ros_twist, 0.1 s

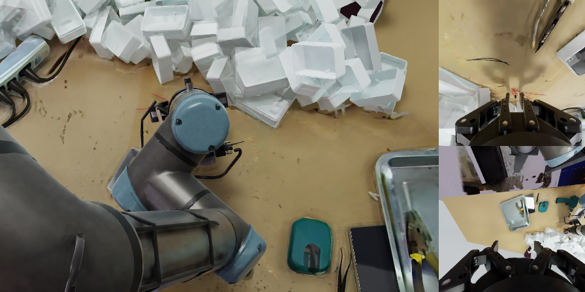R 375 -312 403, 46 1 -89, -1 100 1, 88. L 606 210 32, 55 27 -79, -44 90 0, 28. Camera 106 26 897, 44 10 -89, 23 -97 0

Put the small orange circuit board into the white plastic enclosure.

right_twist: {linear: {x: 0.000, y: 0.000, z: 0.000}, angular: {x: 0.00, y: 0.00, z: 0.00}}
right_gripper: {position: 0.088}
left_twist: {linear: {x: 0.007, y: 0.006, z: -0.013}, angular: {x: 0.00, y: 0.00, z: 0.00}}
left_gripper: {position: 0.028}
